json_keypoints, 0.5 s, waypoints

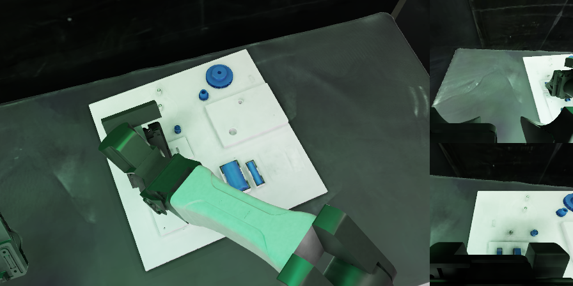R 472 29 42, 71 9 -70, 10 -99 -2, 35. L 340 254 222, 76 1 -65, 1 -100 0, 73. Camera 157 -8 767, 40 -13 -91, -31 -95 0
{"right": {"points": [386.9, 18.7, 125.4, 469.4, 56.3, 42.2, 475.1, 1.6, 41.2]}, "left": {"points": [249.6, 253.1, 301.0, 340.9, 207.7, 222.5, 339.6, 300.8, 222.3]}}

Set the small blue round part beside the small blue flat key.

{"right": {"points": [429.3, -44.4, 180.0, 507.6, -8.5, 92.0, 512.5, -63.8, 91.3]}, "left": {"points": [249.6, 253.1, 301.0, 340.9, 207.6, 222.4, 339.7, 300.7, 222.3]}}
